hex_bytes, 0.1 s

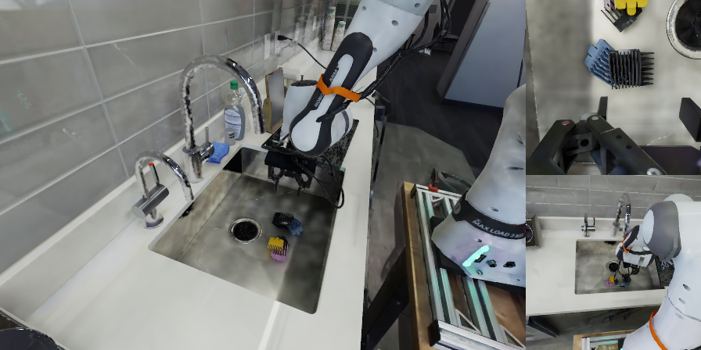R 109 535 629, 0 100 -2, -95 0 32, 70. Camera 688, 3 60 80, 100 -5 0

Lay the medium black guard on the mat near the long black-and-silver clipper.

80B7FD8067F77FA7F135F
